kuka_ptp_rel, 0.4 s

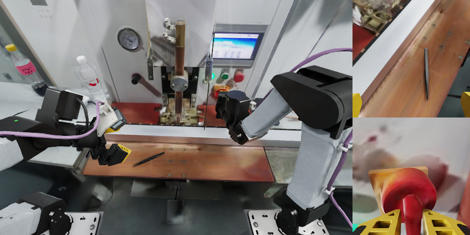R joints 21 113 36 63 20 97, 449 -201 89, 97 -1 -23, -23 4 -97, 17. L joints -17 53 31 -30 30 32, 210 160 130, 36 -63 -68, -87 -50 1, 92. Camera -84 -2 561, 67 -1 -75, -1 -100 0

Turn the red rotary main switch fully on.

R: PTP_REL {A1 0.17, A2 0.07, A3 0.06, A4 0.34, A5 0.48, A6 -1.74}
R: GRIP(46.3)
L: PTP_REL {A1 0.00, A2 0.00, A3 0.00, A4 0.24, A5 -0.03, A6 0.00}
L: GRIP(93.0)
